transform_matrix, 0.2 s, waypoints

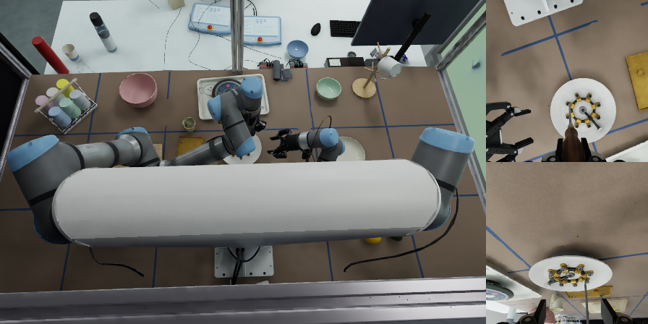R 436 -145 142, 21 73 -65, -96 27 0, 69. L 439 -40 294, -1 0 -100, 33 94 0, 25. Camera -165 23 1438, 37 -2 -93, -4 -100 1
right matrix: -0.174 -0.962 0.209 0.436 -0.623 0.272 0.733 -0.145 -0.763 -0.002 -0.647 0.142; gripper: 0.069
left matrix: -0.942 0.335 -0.006 0.439 0.335 0.942 0.003 -0.040 0.007 0.001 -1.000 0.294; gripper: 0.025

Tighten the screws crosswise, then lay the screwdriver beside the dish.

right matrix: -0.174 -0.963 0.208 0.436 -0.624 0.271 0.733 -0.145 -0.762 -0.003 -0.648 0.142; gripper: 0.070
left matrix: -0.977 -0.213 -0.006 0.438 -0.213 0.977 0.003 -0.040 0.005 0.004 -1.000 0.296; gripper: 0.000
